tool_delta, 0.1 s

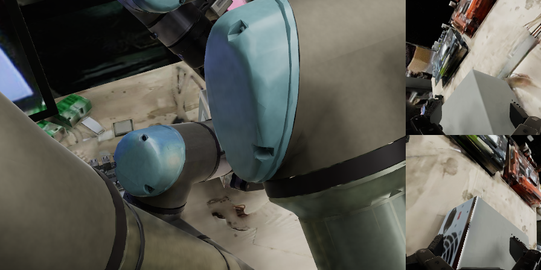R 41 626 670, 64 75 -17, 51 -58 -64, 88. L 70 620 574, 55 56 62, -14 79 -59, 88. Camera 719, -5 73 68, 100 7 0

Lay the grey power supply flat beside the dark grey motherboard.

R495498502498504498500 L495498501503499498500
